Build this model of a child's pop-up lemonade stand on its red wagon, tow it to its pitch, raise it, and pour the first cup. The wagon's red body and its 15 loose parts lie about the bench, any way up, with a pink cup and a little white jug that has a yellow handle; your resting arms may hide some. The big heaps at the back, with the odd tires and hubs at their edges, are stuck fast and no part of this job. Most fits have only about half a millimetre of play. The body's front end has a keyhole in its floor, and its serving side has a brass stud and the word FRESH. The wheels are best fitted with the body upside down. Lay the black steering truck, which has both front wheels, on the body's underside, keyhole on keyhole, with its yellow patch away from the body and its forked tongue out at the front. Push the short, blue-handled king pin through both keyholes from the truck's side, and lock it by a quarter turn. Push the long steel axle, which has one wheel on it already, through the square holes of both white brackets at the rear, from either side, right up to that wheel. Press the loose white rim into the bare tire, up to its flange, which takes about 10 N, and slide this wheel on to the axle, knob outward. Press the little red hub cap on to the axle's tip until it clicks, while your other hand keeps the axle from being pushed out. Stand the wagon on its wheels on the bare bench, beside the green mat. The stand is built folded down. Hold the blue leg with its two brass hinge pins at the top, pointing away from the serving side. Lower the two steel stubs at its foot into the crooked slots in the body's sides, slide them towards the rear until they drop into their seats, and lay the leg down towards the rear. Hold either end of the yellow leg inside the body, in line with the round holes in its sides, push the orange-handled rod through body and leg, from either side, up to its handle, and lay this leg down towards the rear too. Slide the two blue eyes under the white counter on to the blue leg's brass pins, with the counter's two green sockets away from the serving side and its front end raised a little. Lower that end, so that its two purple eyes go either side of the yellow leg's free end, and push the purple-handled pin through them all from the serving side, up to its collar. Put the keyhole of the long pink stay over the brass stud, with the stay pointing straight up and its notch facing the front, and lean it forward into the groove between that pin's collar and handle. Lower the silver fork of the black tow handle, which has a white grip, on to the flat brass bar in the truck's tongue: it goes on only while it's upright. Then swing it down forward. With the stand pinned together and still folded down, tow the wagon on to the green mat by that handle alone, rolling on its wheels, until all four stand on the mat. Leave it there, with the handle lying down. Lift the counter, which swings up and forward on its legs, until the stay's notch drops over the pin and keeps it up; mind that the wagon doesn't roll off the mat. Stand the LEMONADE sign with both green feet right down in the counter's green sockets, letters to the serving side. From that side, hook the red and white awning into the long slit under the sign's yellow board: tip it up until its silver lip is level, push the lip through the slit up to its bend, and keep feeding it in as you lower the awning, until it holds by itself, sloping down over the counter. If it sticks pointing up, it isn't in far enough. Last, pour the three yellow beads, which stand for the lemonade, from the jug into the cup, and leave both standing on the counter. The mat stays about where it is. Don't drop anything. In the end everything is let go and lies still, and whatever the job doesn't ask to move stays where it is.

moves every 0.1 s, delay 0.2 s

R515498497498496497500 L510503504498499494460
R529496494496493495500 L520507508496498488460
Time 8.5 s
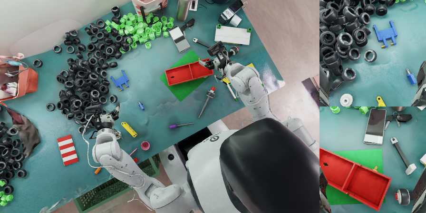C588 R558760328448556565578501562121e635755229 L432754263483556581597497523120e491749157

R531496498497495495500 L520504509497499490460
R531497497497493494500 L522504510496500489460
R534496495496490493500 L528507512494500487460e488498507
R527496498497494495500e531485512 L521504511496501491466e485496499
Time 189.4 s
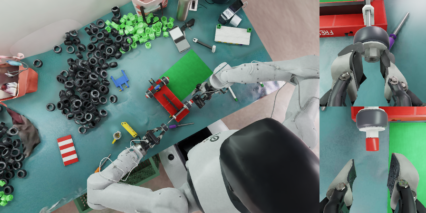C588 R550793272459584464434500575045e646704290 L503800229573531561564502423021e442705177

R500499502 L497505502
L499502501
hold
hold
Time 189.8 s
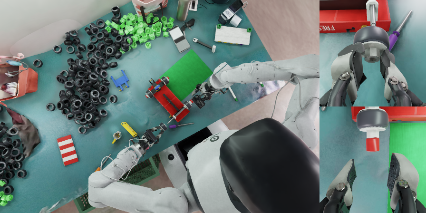C588 R550793272459584464433500575045e646703290 L501802230573531562565499424021e442706178

hold
hold
hold
hold
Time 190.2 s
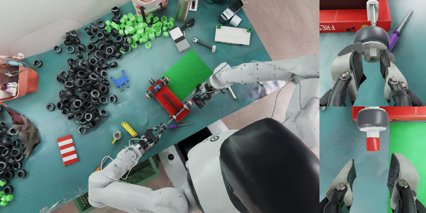C588 R550793272459584464433500575045e645703290 L501802230573531562565499424021e442706178

R496508496500499499500
R493515493
R494517490
R497513492
R498510494
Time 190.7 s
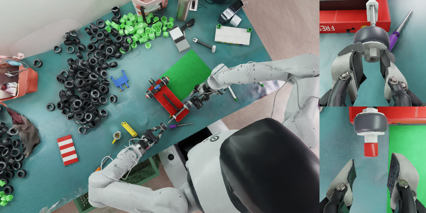C588 R547797271460584464433500574045e642705291 L501802230573530562565499424021e442706178

R498509495
R498509495
R498508496
R499506497
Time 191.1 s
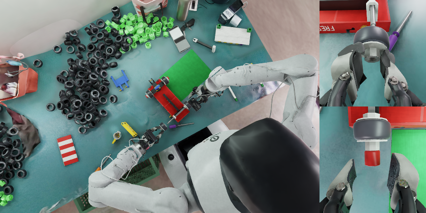C588 R546800269460584464433500574045e640707291 L502802230573530562565499424021e442706178

R500505497
R499506497
R499507496
R500505497500499499460
